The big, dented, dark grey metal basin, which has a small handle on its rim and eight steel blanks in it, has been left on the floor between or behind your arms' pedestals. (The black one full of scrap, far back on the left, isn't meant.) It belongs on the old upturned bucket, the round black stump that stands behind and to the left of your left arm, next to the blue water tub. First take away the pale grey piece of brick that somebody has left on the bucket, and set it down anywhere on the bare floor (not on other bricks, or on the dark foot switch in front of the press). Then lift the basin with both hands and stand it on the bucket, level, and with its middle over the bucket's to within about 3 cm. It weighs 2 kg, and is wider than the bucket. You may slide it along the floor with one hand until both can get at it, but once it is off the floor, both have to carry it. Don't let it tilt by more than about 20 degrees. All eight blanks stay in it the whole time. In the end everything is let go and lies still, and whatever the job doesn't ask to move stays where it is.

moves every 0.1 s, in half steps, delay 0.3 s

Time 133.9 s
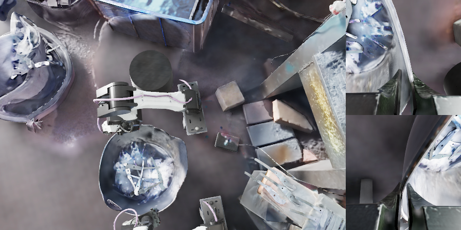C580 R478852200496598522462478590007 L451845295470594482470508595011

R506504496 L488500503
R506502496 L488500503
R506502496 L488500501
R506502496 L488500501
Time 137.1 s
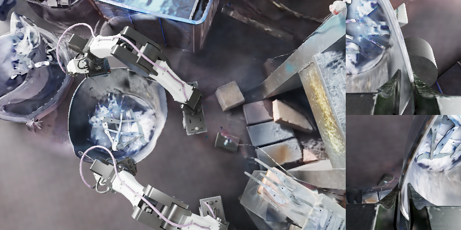C580 R457804258494598521465478591009 L426798352473595486468505595013

R511490593499482492491 L464482584501488516490
R508492577499482492491 L463482565501488518490
R514490579499482492491 L469480568501488518490
R520488582499482492491 L473480570501488518490
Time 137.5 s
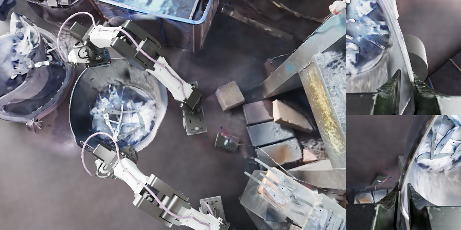C580 R459804269494598521464478591009 L427798363474595486467504594013

R525488592497480492491 L474482580501486518490
R518490576499482492491 L469482560501486518490
R526490576499482492491 L475480562501486518490
R532488579499482492491 L481480565499486518490
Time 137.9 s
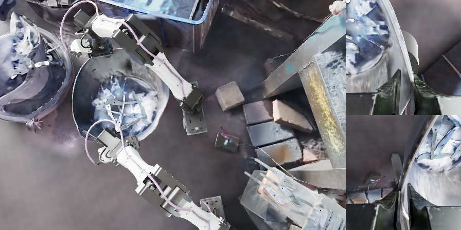C580 R462805282494598521464478591010 L430798375473596487467503594014

R536488587499480492491 L483482573499486518490
R529490572499482492491 L478480557499486518490
R537490573499482492491 L488480557499486518490
R543488573499482492491 L494480560499486518490
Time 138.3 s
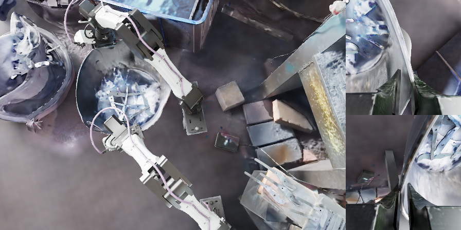C580 R465805290494598521463479590010 L433799384474596487466503594014

R548488582499480492491 L495482566497486520490
R539490567499480492491 L486480549497486520490
R545490568499482492491 L494480550497486520490
R551488568499482492491 L500480550497486520490
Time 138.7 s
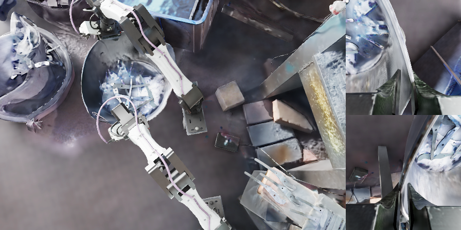C580 R472806302494598521462479590010 L439799395474596487465503594014

R555490570499480492491 L500480554497484520490
R546490560499480492491 L491480541499484520490
R546490552499480492491 L491480533497486520490
R541488543499482492491 L488480525496486522490
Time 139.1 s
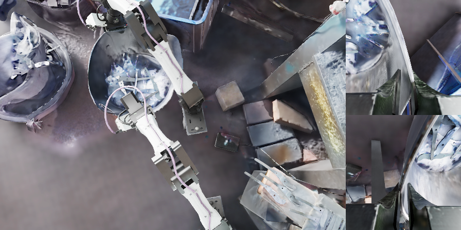C580 R479806311493598521461478590010 L445800404475596487464503593013

R537488539499480492491 L482480523496486522490
R531490536499480492491 L478480520498486522490
R528490534499480492491 L477478518498488522490
R524488532499482492491 L473476516498488522490
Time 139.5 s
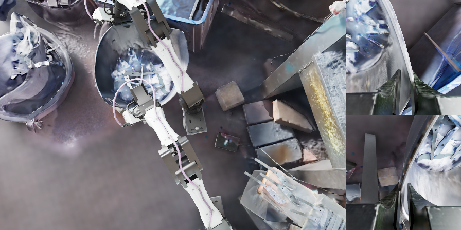C580 R485807315493598520461479590010 L450801408475596486464504593013

R522488530501482492491 L469476514496488522490
R520486528501482492491 L469478512496488522490
R522488528501482492491 L469478510496488522490
R522488530501484492491 L471478512498488524490
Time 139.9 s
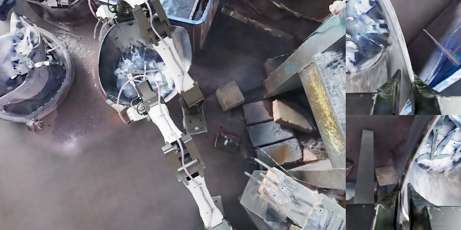C580 R488807318493598520460479589010 L453801411475596487463504593013

R518486527501484492491 L465478509498488524490
R514484525501484492491 L463476507498490524490
R510484521501484492491 L458476503498488524490
R509484519501484492491 L456476503498488524490
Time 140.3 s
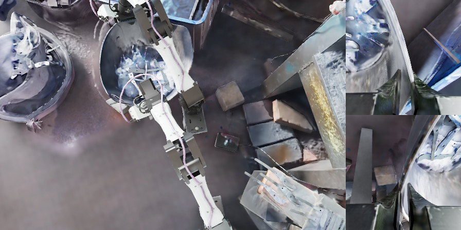C580 R490808319493598519459480589010 L455801412476596486463504593013

R507484519501484492491 L454476501498488524490
R507484519501484492491 L454476501498488524490
R507484517503486492491 L456478501498490522490
R507484513502488494491 L458482497496490522490
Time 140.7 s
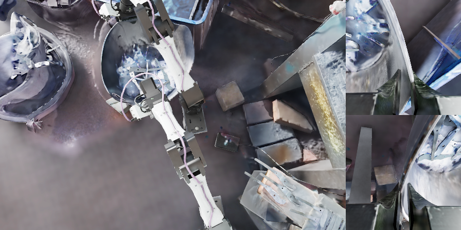C580 R490808320493598519459480589010 L456801413476596486463504593013

R505488508502490494491 L462490495497492520490
R504492504502492494491 L466496493497492518490
R504494502502496494492 L468500494497494516490
R504494504504500494492 L470498496497496514490
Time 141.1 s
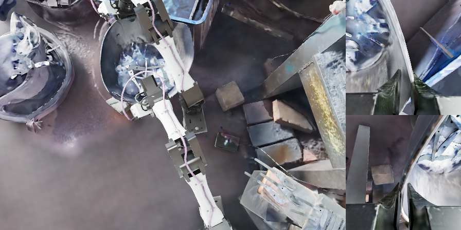C580 R490807321492598518455480587009 L454798414474595486461502592013

R504494506504502494492 L474498498499496514490
R504494506504502494492 L476496498499496512490
R505494508506502494492 L478494500499498512490
R505494508506502494492 L480494501499498512490
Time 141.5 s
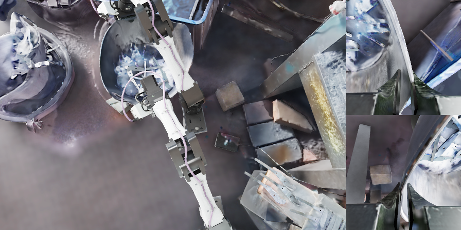C580 R490807321491598516452482586008 L453799413473595485460503592013

R505494508506502494492 L480494501499498510490
R505494508506502494492 L482494501499498510490
R507494509506504494492 L484494503501498508490
R507494509504504494492 L488496505502500506490
